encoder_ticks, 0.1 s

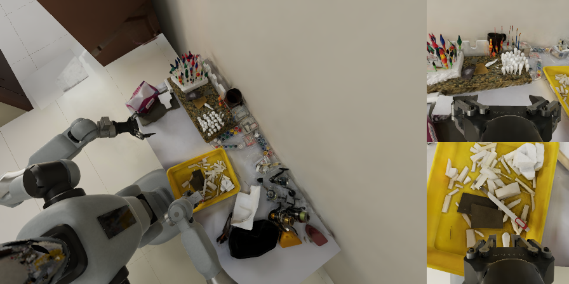R joints -11 49 -64 127 134 -4 84, 268 -86 71, 14 2 -99, 2 -100 -2, 29. L joints 129 -72 -73 -136 -29 30 30, 304 332 195, 80 -23 -56, -26 -97 2, 102. Camera 409 -52 1141, 10 14 -99, 83 -56 0
1919,2604,1318,3497,3577,2005,3006,29,3511,1225,1214,497,1718,2387,2392,102

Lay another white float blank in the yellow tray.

1976,2643,1257,3517,3533,2067,2997,30,3511,1225,1214,497,1718,2387,2392,102
